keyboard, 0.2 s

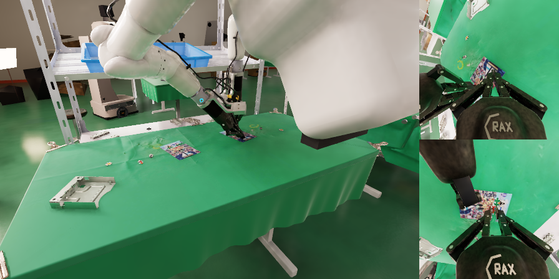R 112 360 943, 0 100 0, -75 0 67, 12. L 144 366 864, 64 70 31, -14 50 -85, 0. Camera 381, 0 40 92, 100 0 0

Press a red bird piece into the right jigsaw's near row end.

R> a6 f1 s1 e4 x12
